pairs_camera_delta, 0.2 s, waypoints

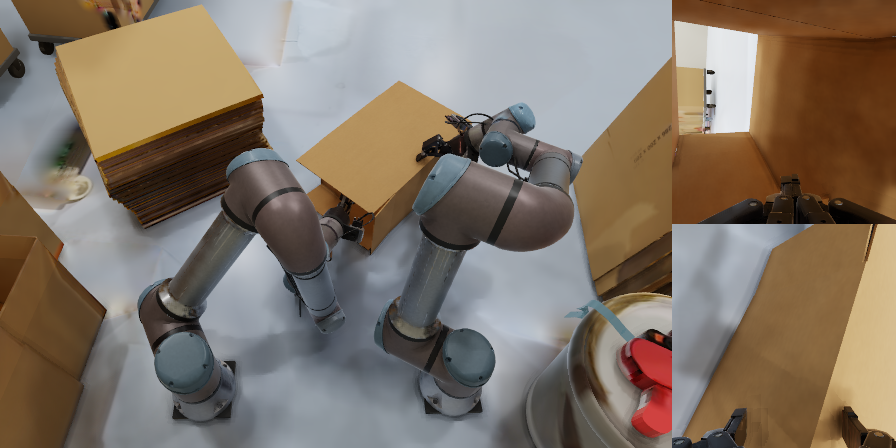R 264 -168 1373, -63 30 72, -74 -52 -43, 76. L 43 -69 1420, 34 -48 81, -16 82 55, 1. Camera 1211, 1 -57 -82

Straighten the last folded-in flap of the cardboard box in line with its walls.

R: position x=+0 y=+0 z=+0 grip=+1 | L: position x=-3 y=-20 z=+12 rotation rx=+0.1 ry=-3.2 rz=-4.8 grip=-1
